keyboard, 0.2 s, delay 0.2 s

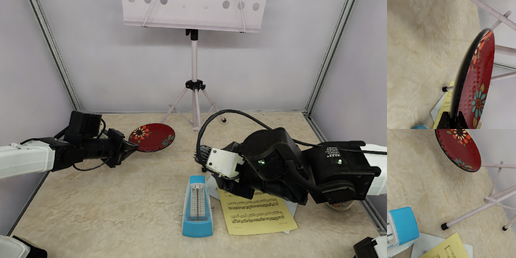R 57 392 346, -55 49 68, 33 -61 72, 53. L -200 504 519, 55 57 61, 36 -82 45, 4. Camera 666, -1 64 77, 100 1 0

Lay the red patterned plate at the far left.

R> a6 f2 s7 k4 e6 j4 z10 L> a25 f10 w10 q3 x4
